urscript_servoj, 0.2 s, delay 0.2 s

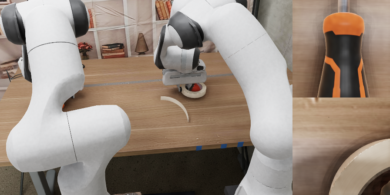R joints 39 49 -30 -107 39 144 29, 610 -160 24, -1 -1 -100, 0 -100 1, 20. L joints 13 48 1 -100 0 147 -122, 634 404 18, -1 1 -100, 1 100 1, 75. Camera -449 139 773, 80 -9 -59, -12 -99 -1
servoj([0.6724, 0.8480, -0.5275, -1.8603, 0.6831, 2.5125, 0.5090]) # right
rq_move(188) # right
servoj([0.2204, 0.8297, 0.0220, -1.7431, 0.0025, 2.5657, -2.1212]) # left
rq_move(8) # left

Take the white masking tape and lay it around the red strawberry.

servoj([0.6619, 0.8673, -0.5190, -1.8448, 0.7006, 2.5170, 0.4937]) # right
rq_move(139) # right
servoj([0.2146, 0.8266, 0.0286, -1.7426, -0.0384, 2.5636, -2.0910]) # left
rq_move(45) # left
